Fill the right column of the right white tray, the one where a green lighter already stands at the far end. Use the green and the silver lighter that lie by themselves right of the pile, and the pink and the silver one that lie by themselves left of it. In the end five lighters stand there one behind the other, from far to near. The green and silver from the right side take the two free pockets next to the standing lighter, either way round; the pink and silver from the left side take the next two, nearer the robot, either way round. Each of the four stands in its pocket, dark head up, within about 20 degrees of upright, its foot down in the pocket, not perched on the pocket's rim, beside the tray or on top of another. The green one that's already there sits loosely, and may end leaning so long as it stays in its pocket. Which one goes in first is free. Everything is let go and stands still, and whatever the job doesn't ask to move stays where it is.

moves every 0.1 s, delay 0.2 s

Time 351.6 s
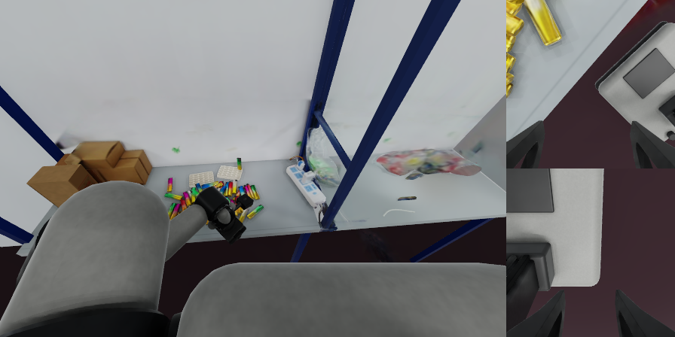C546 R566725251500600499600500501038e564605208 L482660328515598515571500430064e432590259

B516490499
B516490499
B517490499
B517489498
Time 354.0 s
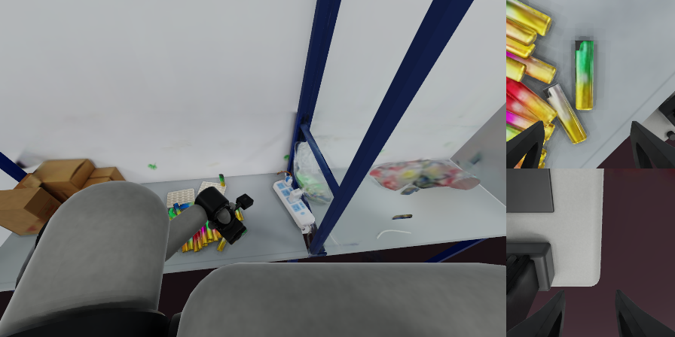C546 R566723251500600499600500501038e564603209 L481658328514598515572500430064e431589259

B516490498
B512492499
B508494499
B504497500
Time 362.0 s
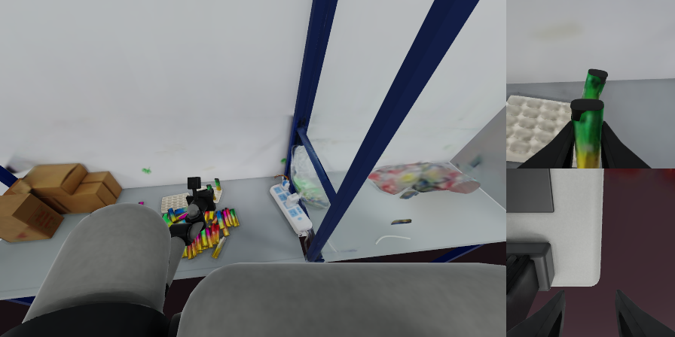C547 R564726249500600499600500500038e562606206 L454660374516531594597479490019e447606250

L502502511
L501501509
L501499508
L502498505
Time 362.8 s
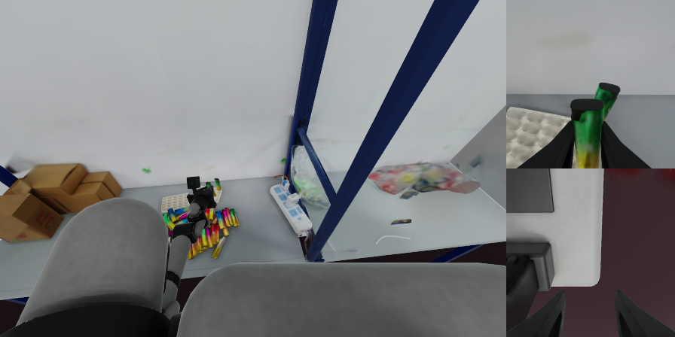C547 R564726249500600499600500500038e562606206 L454661377516529594597478491019e451607254

L501497502
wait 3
L505501509505502500500
L509502518510504499500
L508506516508502498500
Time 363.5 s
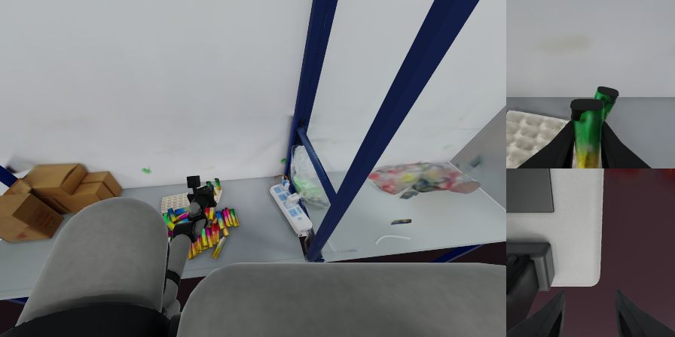C547 R564726249500600499600500500038e562606206 L455661379517525595597478489019e453607257

L504505510505500499500
L501506505
L500507502
L499505502
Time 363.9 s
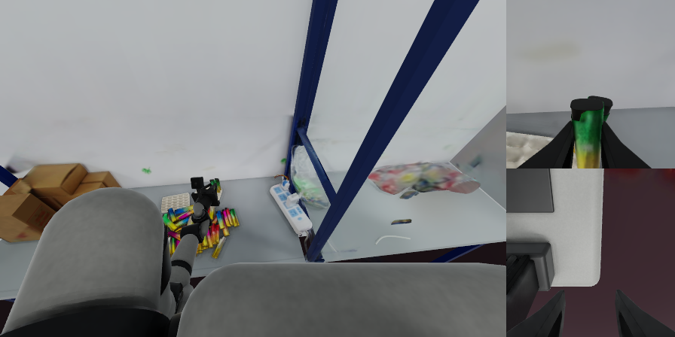C547 R564726249500600499600500500038e562606206 L457664383519518597596478485019e457606264

L500503503
L500503503
L500504503
L499504503
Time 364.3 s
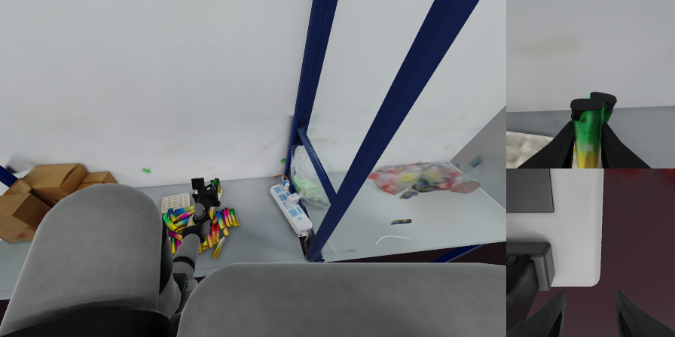C547 R564726249500600499600500500038e562606206 L457665384519517597596478485019e459605268

L499502504
L496502502
L494502499
L492502498
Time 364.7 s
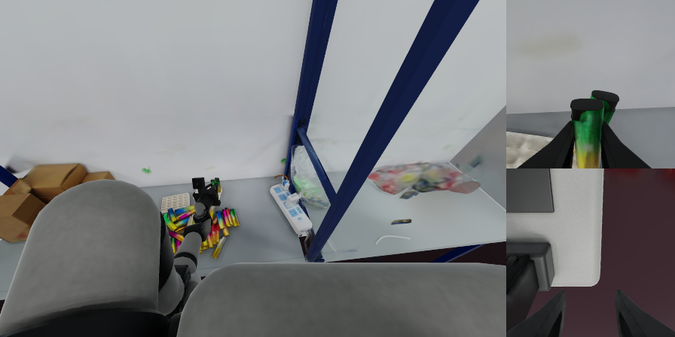C547 R564726249500600499600500500038e562606206 L457666385519517597596478484019e460604270

L493503497500500502500
L497504497501499507500
L502504497501499510500
L503502498501499509500
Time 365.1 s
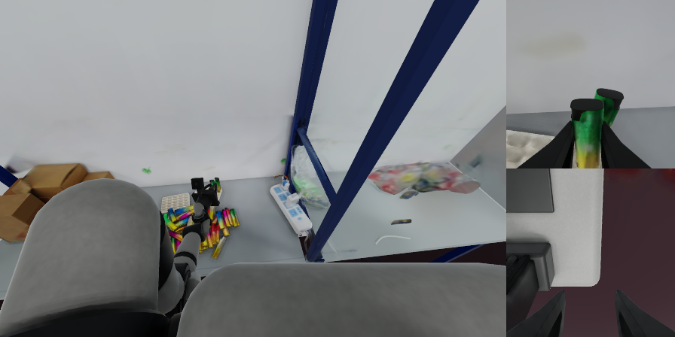C547 R564726249500600499600500500038e562606206 L456666384519517597597482484019e460604271

L505502499501500508500
L505504498501499509500
L506504498501499509500
L504503499500499505500
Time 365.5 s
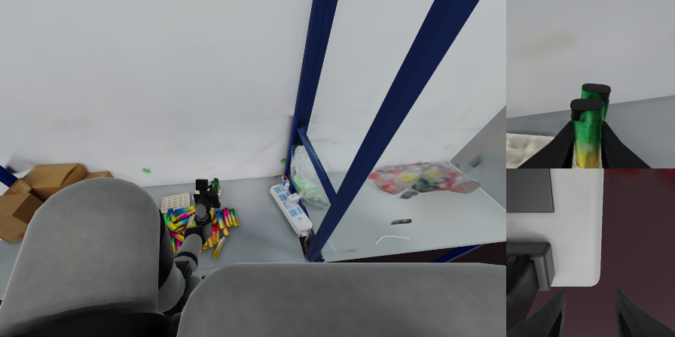C547 R564726249500600499600500500038e562606206 L457667384517517597599496484019e460603272

L502503499
L501503499
L500503499
L500502499
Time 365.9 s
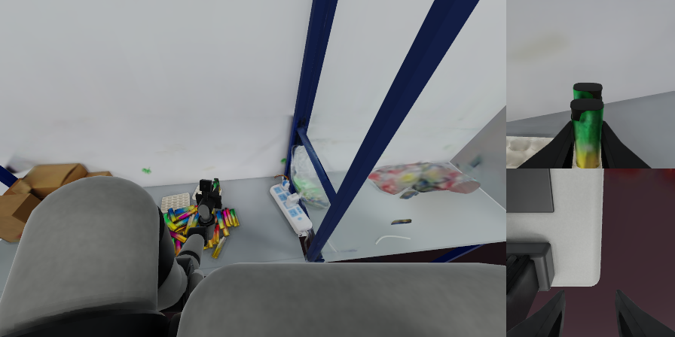C547 R564726249500600499600500500038e562606206 L458667383515517597599500484019e461603273

L500503499
L500502499
hold
hold
L499502499
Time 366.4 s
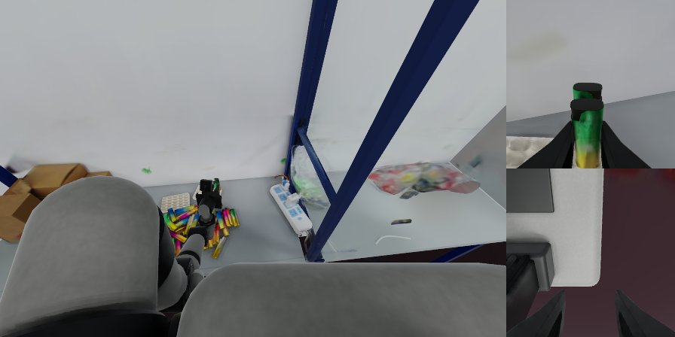C547 R564726249500600499600500500038e562606206 L459667384515517597599500485019e461603273

L499502499
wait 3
L500500500500500500515
L500500500500500500515
L500500500500500500511
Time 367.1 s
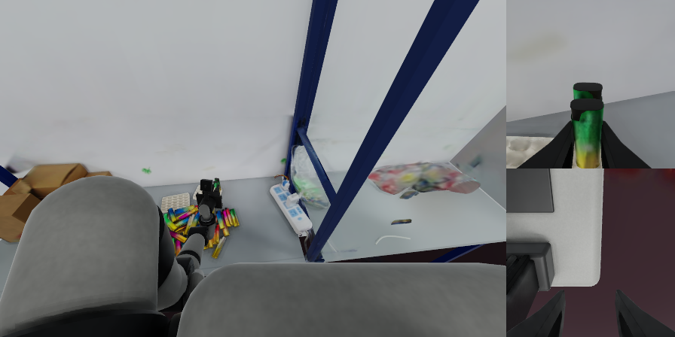C547 R564726249500600499600500500038e562606206 L459667384515517597599500485023e461603273

hold
hold
hold
hold
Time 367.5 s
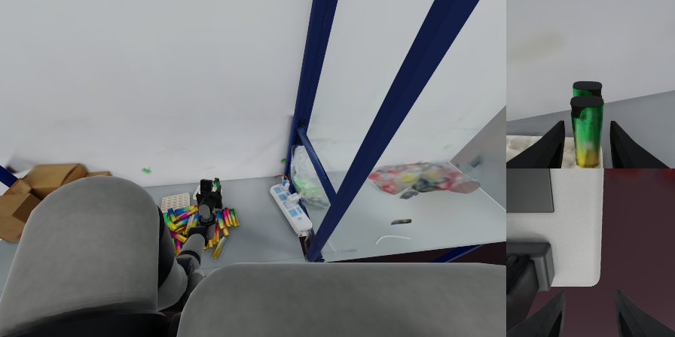C547 R564726249500600499600500500038e562606206 L459667384515517597599500485033e460604271

L498498492
L497496485
L495494477495500501500
L493494472490500502500
L498487468486502504500
L499487464482503504500
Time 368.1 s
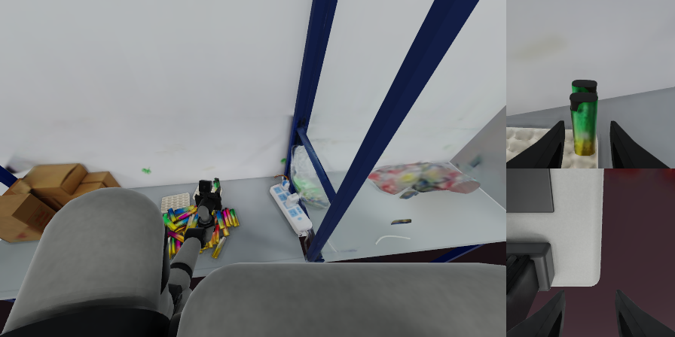C547 R564726249500600499600500500038e562606206 L459663377516522596599499484033e452606259

L503487460480504505500
L504491457478504505500
L507495456478504505506e477487476
L505496457478504506506e486491481
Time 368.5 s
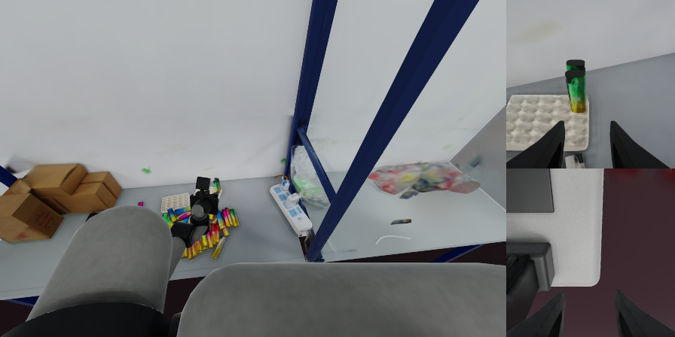C547 R564726249500600499600500500038e562606206 L461657361518552583598500479034e438602243

L505501458478504505505
L507504458478504505500
L505508460479504506500
L505511460479504506500e507506496
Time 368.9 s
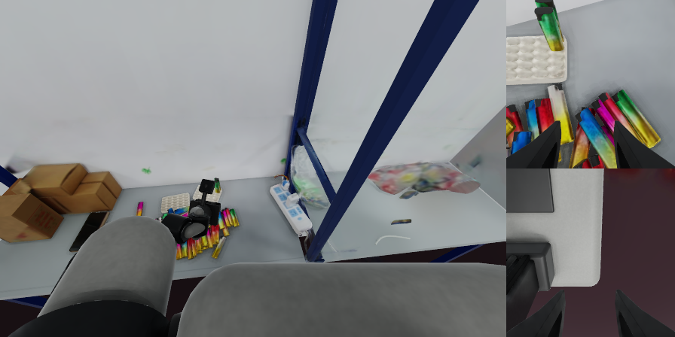C547 R564726249500600499600500500038e562606206 L464658343517577561597500474039e433599239

L505516461479504507505e515511498
L509518462480503505505
L510518466482503504500
L506516473485503505500
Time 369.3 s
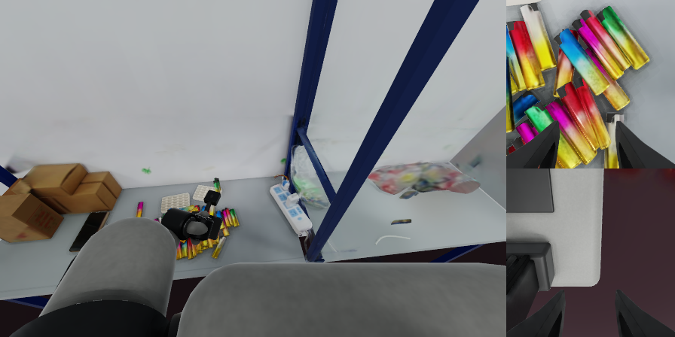C547 R564726249500600499600500500038e562606206 L465664328511592537595501469043e435600238

L504511483489502504500e513508504
L503508488493501502500e513509501
L504503495497500499500
L502502498
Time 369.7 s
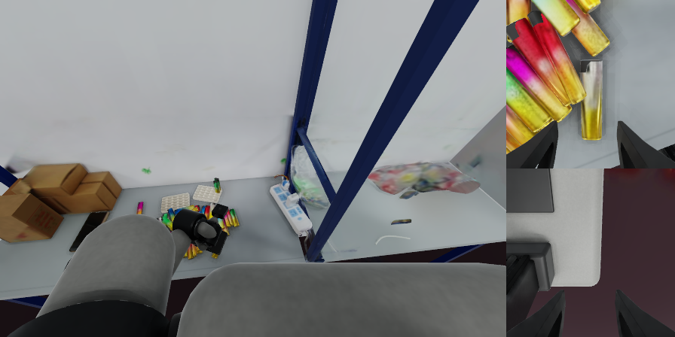C547 R564726249500600499600500500038e562606206 L467669320506598521594501466044e438602240

hold
hold
hold
hold
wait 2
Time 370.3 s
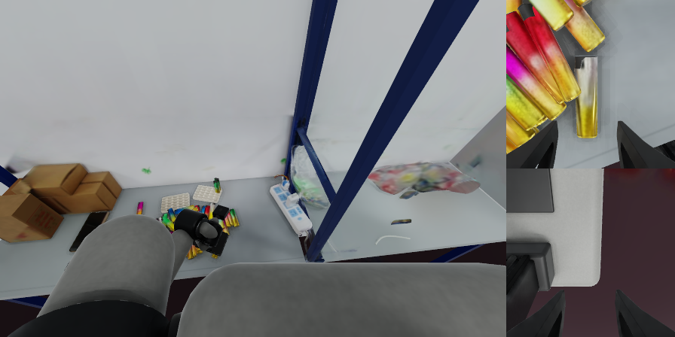C547 R564726249500600499600500500038e562606206 L467670319507598520594500466044e439603240

hold
L500502498498499501495
L499505496496499502495
L497505497496499502500
L497505498496499502500
L498503498498499502500
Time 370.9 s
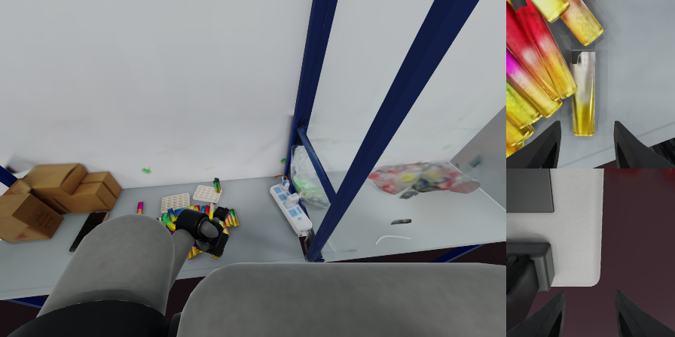C547 R564726249500600499600500500038e562606206 L467672317506599516594499467039e441604240

L499503498498499502495e509505500
L498504496496499502495
L501506495495499501494
L499507495495499501500
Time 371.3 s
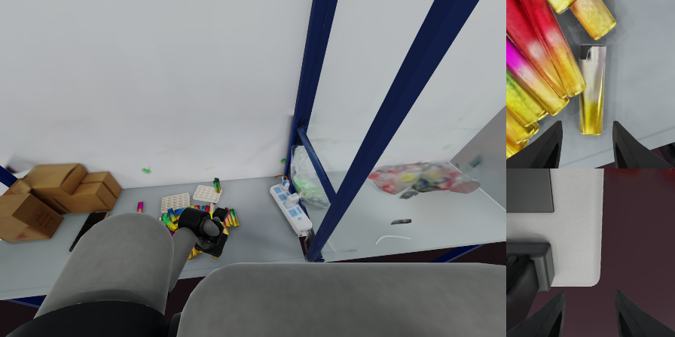C547 R564726249500600499600500500038e562606206 L466673316503599512595501469034e443605242

L499503498
L499503500
L500505500
L500506500
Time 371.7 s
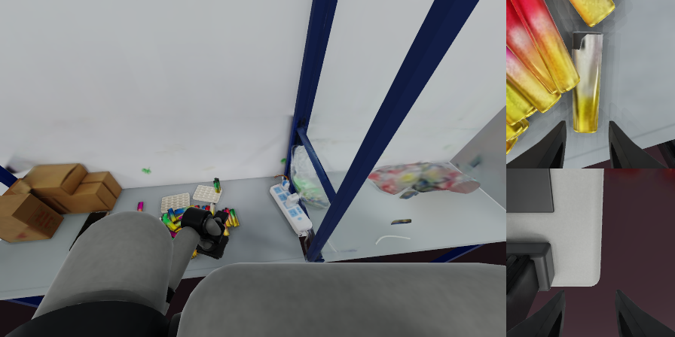C547 R564726249500600499600500500038e562606206 L466676315503600507595500470031e444606242

L500506502
L500506503e505502500
L501505502e505503499
L503504501
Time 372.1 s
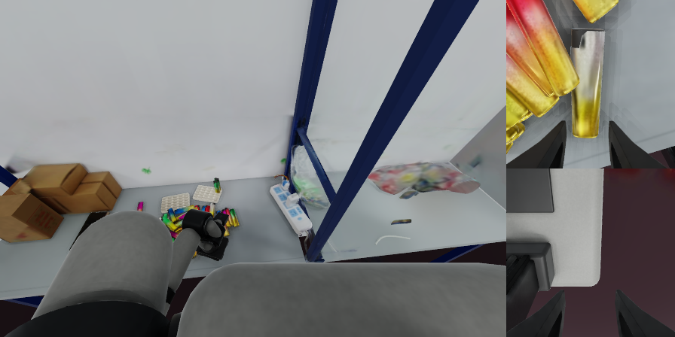C547 R564726249500600499600500500038e562606206 L465678315502600507595501470031e445606243

L502505499
L501505499
L501504501
L501505500
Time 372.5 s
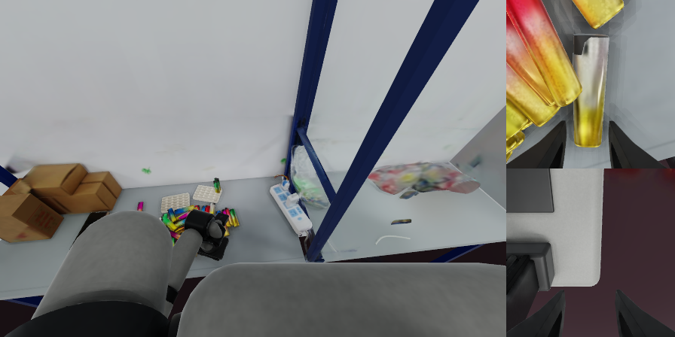C547 R564726249500600499600500500038e562606206 L465680315502600507595500470031e446606243

L501505501
L501503501
L500500500
hold
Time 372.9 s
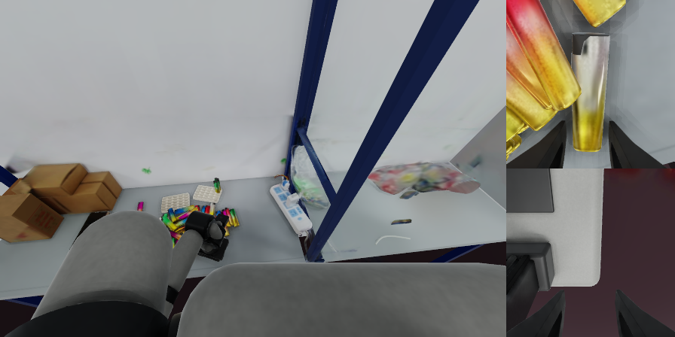C547 R564726249500600499600500500038e562606206 L465681315502600506595500470031e446606243

L500499501
L501498500
L501499499
hold
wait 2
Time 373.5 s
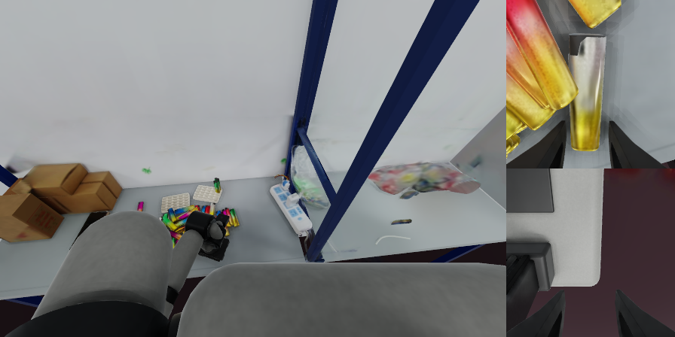C547 R564726249500600499600500500038e562606206 L466680314502600507595500470031e446606243

hold
L499500500500500500495
L499500500500500500495
L499500501500500500492
L500500501500500500492
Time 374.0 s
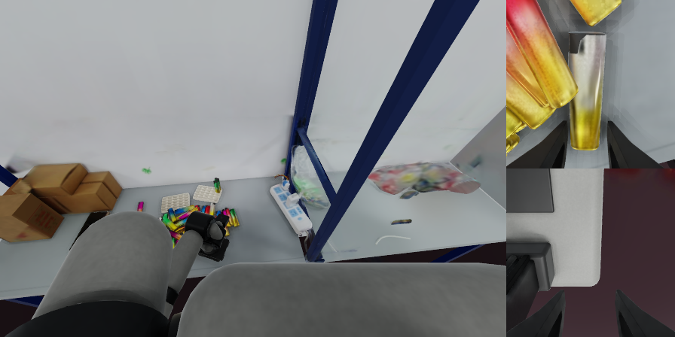C547 R564726249500600499600500500038e562606206 L465680314502600507595500470026e446606242

L500500500500500500492
L500500500500500500492
L500500500500500500495
L500500501500500500495
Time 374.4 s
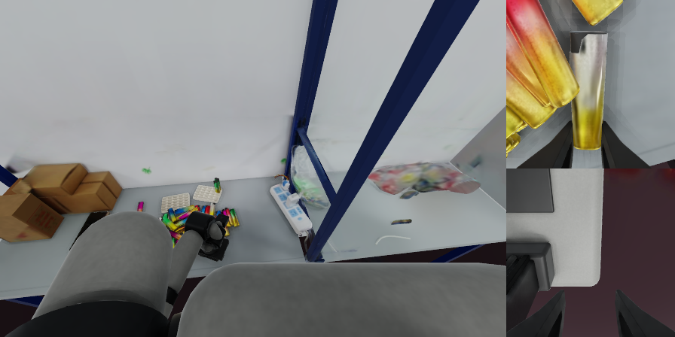C547 R564726249500600499600500500038e562606206 L465680314502600507595500470019e445606243

L501499499499507500506
L502497498499515500500
L500497498500518501500
L496498500501518502500
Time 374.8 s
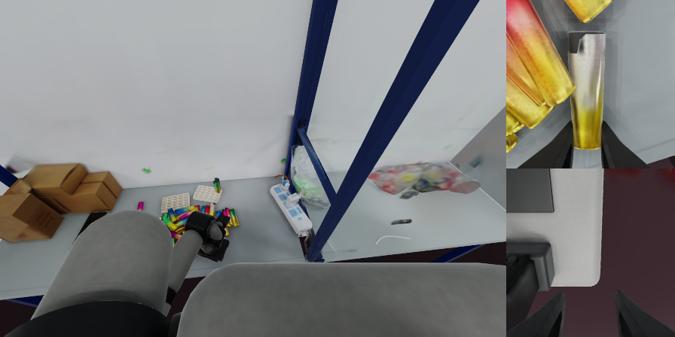C547 R564726249500600499600500500038e562606206 L467680313504600505591498458019e440602245

L498499500501518501500
L497499501500518502500
L494499501500518502500
L496498502501518502500
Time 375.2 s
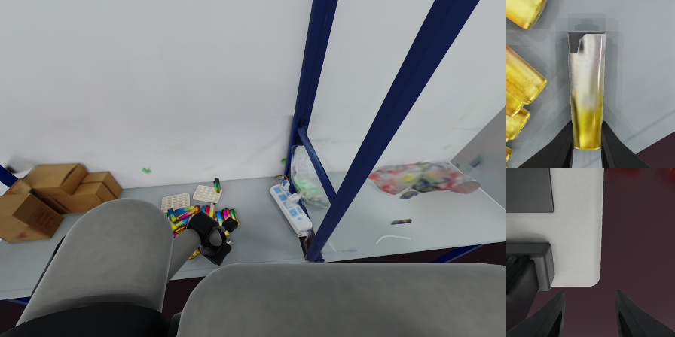C547 R564726249500600499600500500038e562606206 L468680312505600504579498438019e431595250

L494498503501510502516
L496499504501503501516e496492508
L498500504501500500511e498496505
L498500502
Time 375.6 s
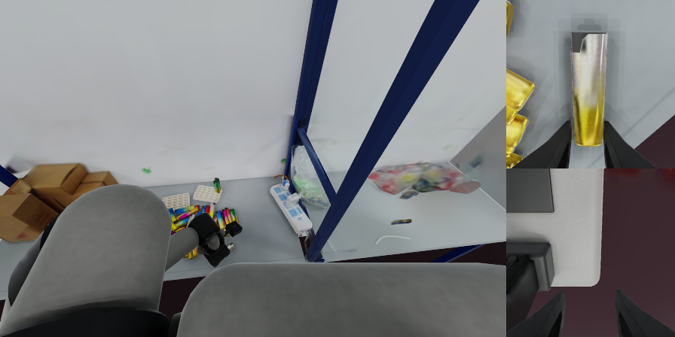C547 R564726249500600499600500500038e562606206 L468680312505600503568499427033e426588256

L498500501
hold
hold
L502498502
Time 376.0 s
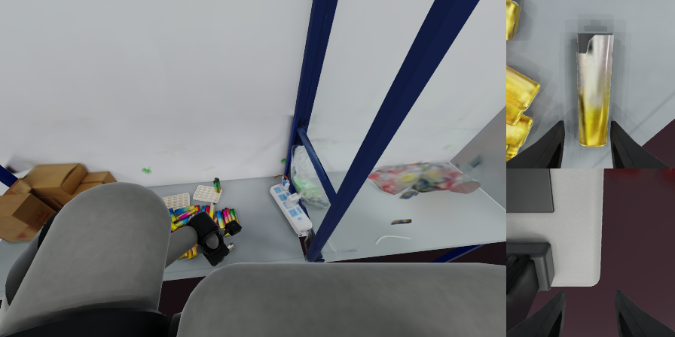C547 R564726249500600499600500500038e562606206 L467680312505600503568499427034e426588256

L503495503
L510494510496500505500
L516494515491500510500
L524496522490500510500
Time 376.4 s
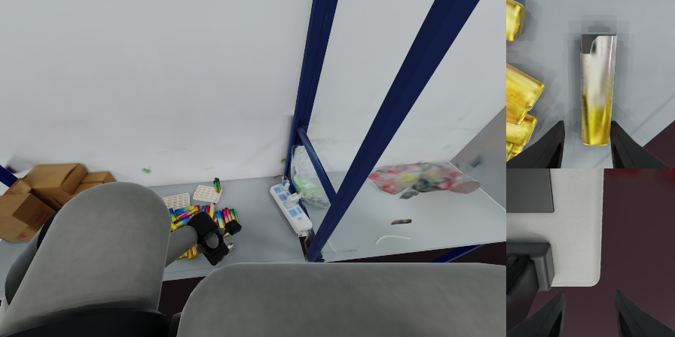C547 R564726249500600499600500500038e562606206 L467679312501600501568500427034e429588260

L524497524491500510500
L515500516495500506500
L512501509
L503503503
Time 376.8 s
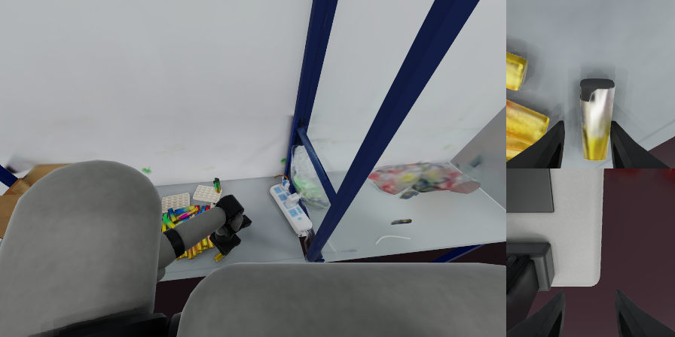C547 R564726249500600499600500500038e562606206 L474679319487599489568501427034e439590272

L501505499e500495506
L503502500500500499495e500495506
L502499503500500499495
L501499502500500499492
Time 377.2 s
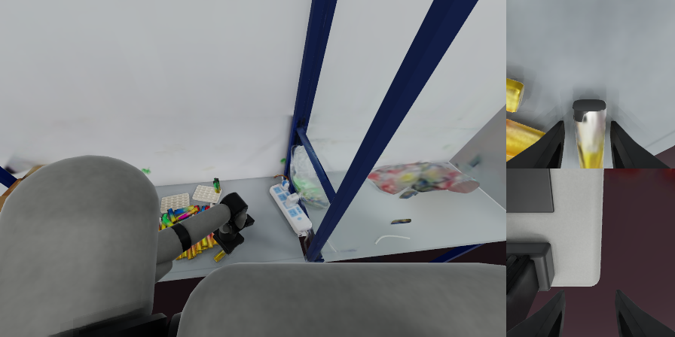C547 R564726249500600499600500500038e562606206 L474680319487598488568500427031e441590275

L501500501500500500492
L503500499500500499492
L502500499500500500492
L501500500500500500492
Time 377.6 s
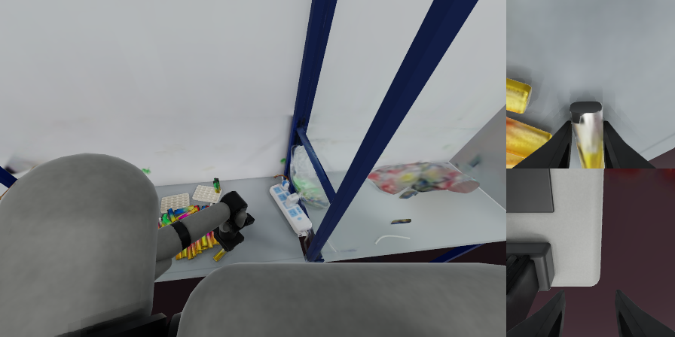C547 R564726249500600499600500500038e562606206 L474680320487599489568501427021e441589276

L500500499499500500492
L501500500500500500495
L501501499500500500495
L500491502503498497506
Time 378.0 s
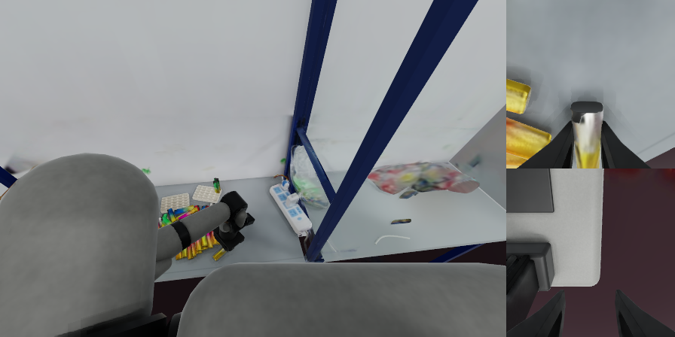C547 R564726249500600499600500500038e562606206 L475680320487599489568500427019e440589275

L499482504506496495500
L492477509511494494500
L487479511512492493500
L487482512513492491500
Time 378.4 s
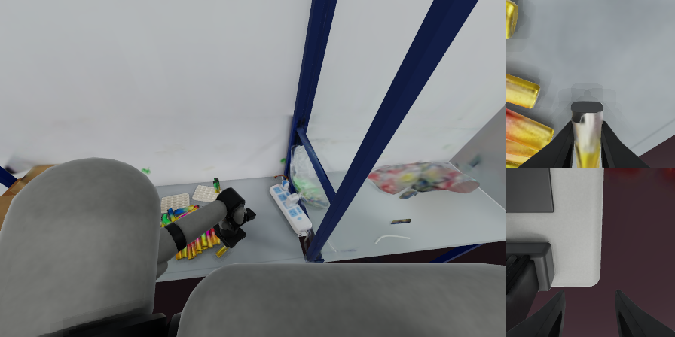C547 R564726249500600499600500500038e562606206 L476673324496600498572502431019e437590270

L487483517515492490500e478497473
L487484519516491490500e480496474
L486485520515491490500
L487487520515491489500
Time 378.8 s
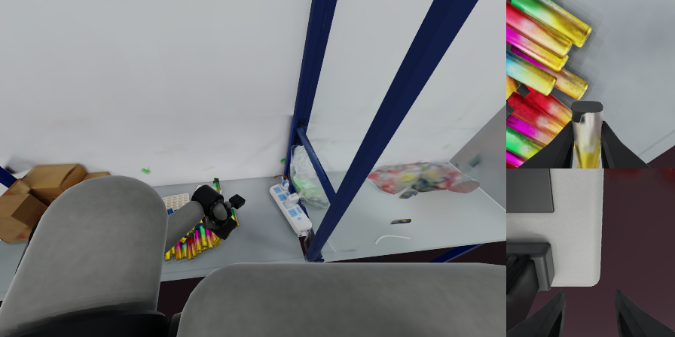C547 R564726249500600499600500500038e562606206 L472665332510598519580504441019e429590260

L487489520515491489500
L488493520515491489500
L489494521515491489500e504511475
L490496522515492489500e508513478
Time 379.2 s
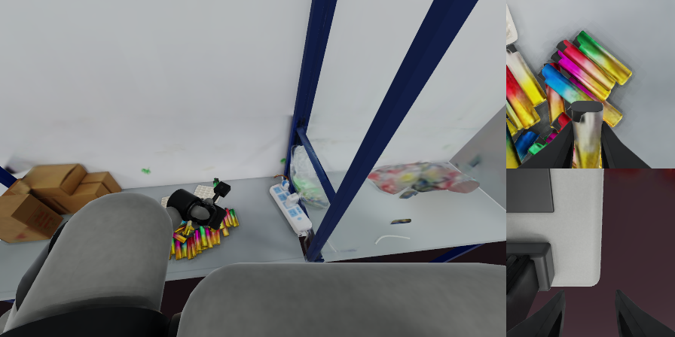C547 R564726249500600499600500500038e562606206 L467659342521588543588502453019e426591251

L492497523516492488500
L492499523515491488500
L487500524515490488500
L489499526516491488500
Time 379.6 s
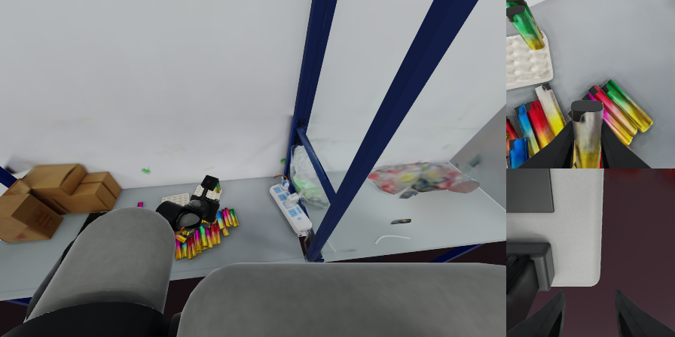C547 R564726249500600499600500500038e562606206 L463656352527571564593497464019e430596244

L488501526516491489500
L489503526516491488500
L489503527516491488500
L490503525514492490500
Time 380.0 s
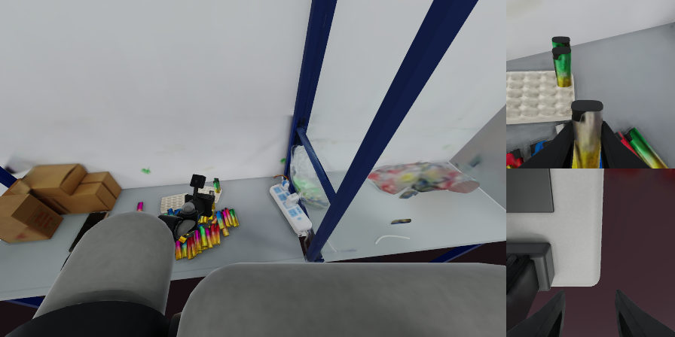C547 R564726249500600499600500500038e562606206 L458656363529549582596487474019e437602243

L492500524513493491500
L494497520510495494500
L496497514507497496500
L499499511504499498500
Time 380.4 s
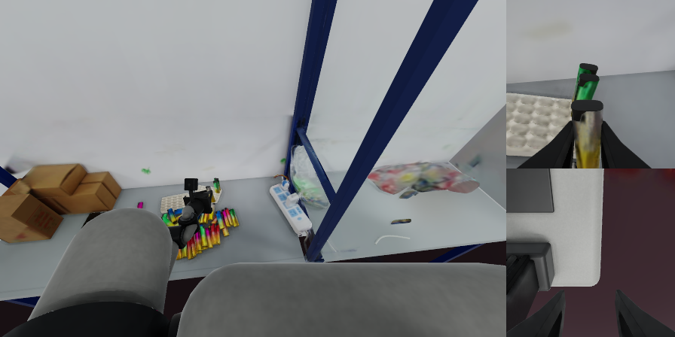C547 R564726249500600499600500500038e562606206 L454659370525532591596478482019e445606246

L499502511
L500502508
L501500507
L501500504
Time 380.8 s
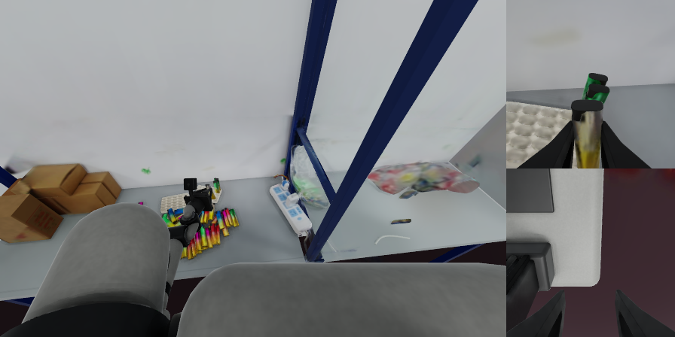C547 R564726249500600499600500500038e562606206 L454660374524529593596477482019e448607250

L501499502
L501498502
L501498501
L501498501
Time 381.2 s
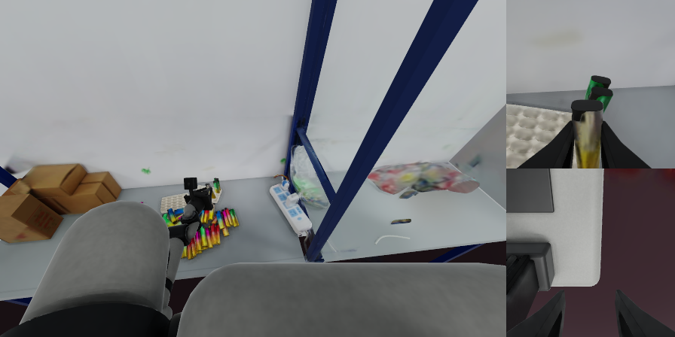C547 R564726249500600499600500500038e562606206 L454660374524529593596477482019e451607253

L501498501
hold
L503501509506497500500
L506503517512494499500
L509508513509495497500
L506508508505498498500
L499504505
L496504503
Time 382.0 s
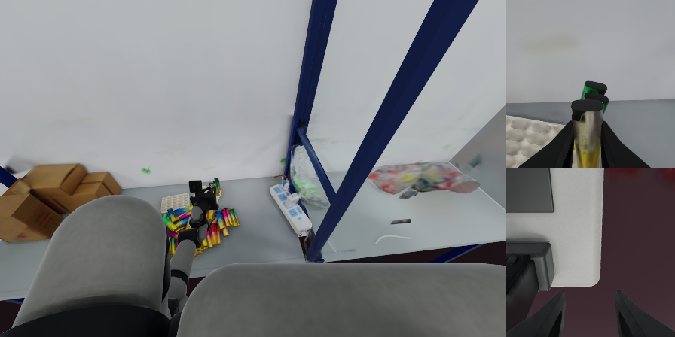C547 R564726249500600499600500500038e562606206 L457663379520517597596478484019e457608259

L499504502
L500505502
L499504502
L499504503
